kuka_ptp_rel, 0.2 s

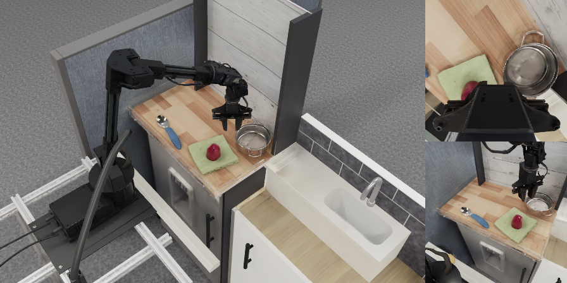R joints -9 13 14 4 61 -63, 326 -53 84, 2 0 -100, 78 -62 1, 25. Camera -241 -662 929, 43 52 -74, 77 -64 0

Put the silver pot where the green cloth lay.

PTP_REL {A1 -0.12, A2 1.53, A3 -0.44, A4 0.06, A5 -0.92, A6 -0.22}
GRIP(21.6)
